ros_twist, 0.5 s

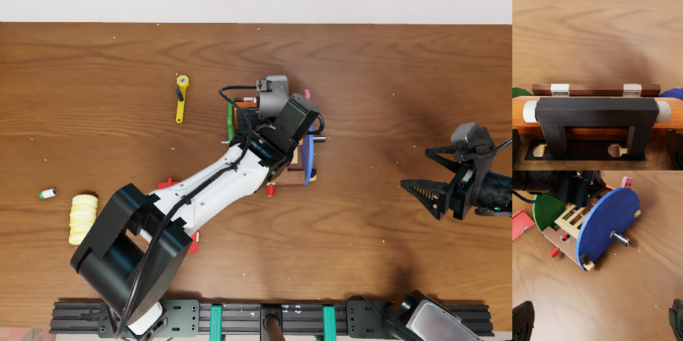R 254 -244 231, 49 69 -53, 71 -67 -21, 83. L 423 8 126, 78 3 -62, 5 -100 0, 91. Camera 63 34 786, 32 0 -95, 1 -100 0

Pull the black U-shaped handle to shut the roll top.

right_twist: {linear: {x: 0.000, y: 0.000, z: 0.000}, angular: {x: 0.00, y: 0.00, z: 0.00}}
right_gripper: {position: 0.083}
left_twist: {linear: {x: -0.037, y: -0.002, z: 0.060}, angular: {x: 0.02, y: 0.24, z: -0.02}}
left_gripper: {position: 0.091}
